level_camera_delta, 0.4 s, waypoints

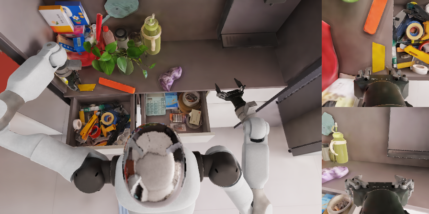R 324 934 485, -26 27 93, 96 0 28, 102. L -453 1022 492, 0 100 0, 5 0 -100, 49. Camera 1036, 0 94 34, 100 0 0

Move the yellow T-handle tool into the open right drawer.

L501488496500500500505
